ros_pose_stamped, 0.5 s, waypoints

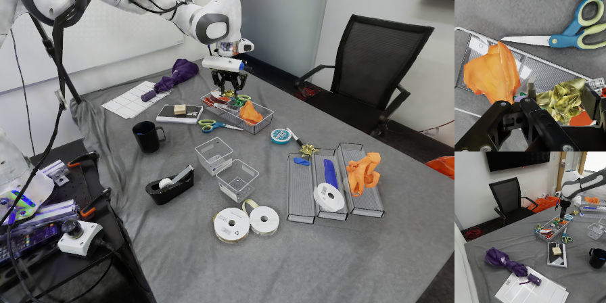R 743 -3 138, -2 3 -100, -53 84 3, 53. Camera 266 -730 624, 39 63 -68, 82 -57 -5
pose: {position: {x: 0.7434, y: -0.0025, z: 0.1375}, orientation: {x: 0.278, y: -0.960, z: -0.015, w: 0.006}}
gripper: {position: 0.0528}

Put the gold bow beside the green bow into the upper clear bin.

pose: {position: {x: 0.7363, y: -0.0010, z: 0.1669}, orientation: {x: 0.276, y: -0.961, z: -0.019, w: 0.007}}
gripper: {position: 0.0529}
